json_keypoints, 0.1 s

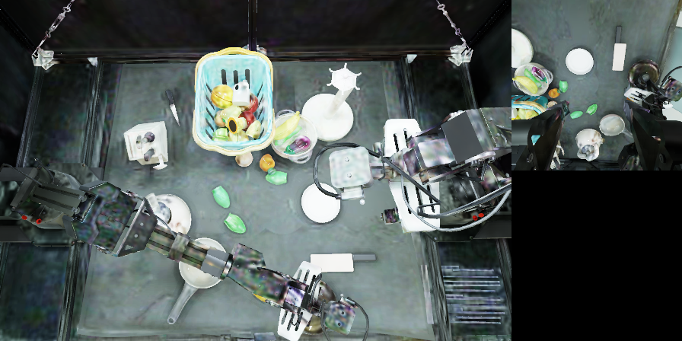R -62 -201 353, 0 9 -100, -100 -4 0, 61. L -238 -122 53, -17 -41 -90, 92 -39 0, 25. Camera -205 2 910, 31 -1 -95, -1 -100 1
{"right": {"points": [-62.3, -212.5, 472.7, -21.9, -199.6, 353.4, -103.0, -202.8, 353.2]}, "left": {"points": [-216.9, -73.1, 160.7, -216.8, -130.8, 53.1, -258.7, -113.2, 53.2]}}

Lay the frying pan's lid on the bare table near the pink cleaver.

{"right": {"points": [-62.3, -212.7, 472.7, -22.0, -199.8, 353.3, -103.1, -203.1, 353.2]}, "left": {"points": [-214.9, -83.0, 153.7, -226.4, -136.7, 46.6, -244.9, -129.1, 46.6]}}
